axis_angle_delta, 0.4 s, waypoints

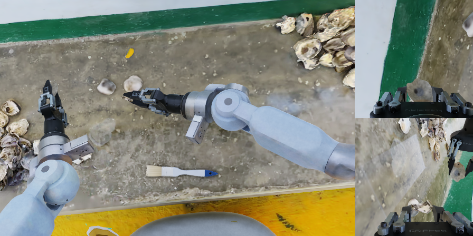R 489 148 71, 31 83 -46, 29 38 88, 35. L 530 348 97, 89 13 -44, -41 -21 -89, 41. Camera 167 53 1207, 22 -2 -98, -10 -100 0

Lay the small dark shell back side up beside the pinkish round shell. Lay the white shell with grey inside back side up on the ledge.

right position: 2.6 -3.5 0.5; rotation: -0.38 -0.87 0.30 43.6; gripper: 0.0
left position: 4.7 1.7 0.3; rotation: 0.88 0.09 -0.47 49.2; gripper: 0.0
